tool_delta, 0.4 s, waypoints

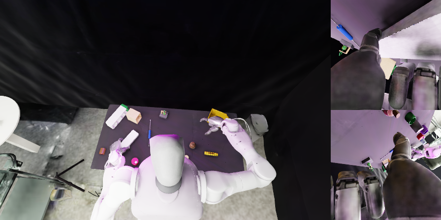R 288 1183 518, -42 90 -9, 21 0 -98, 96, tips -58 -44 198, -59 -159 197, -25 -78 97, -4 -80 91, 14 -85 82. L -339 1331 439, 31 89 33, -73 0 68, 64, tips -50 67 196, -52 147 196, -22 83 95, -3 85 90, 15 90 78. Camera 1357, -1 87 50, 100 1 0

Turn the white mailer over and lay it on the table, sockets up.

R500500500500500500500 L487500474503500506484
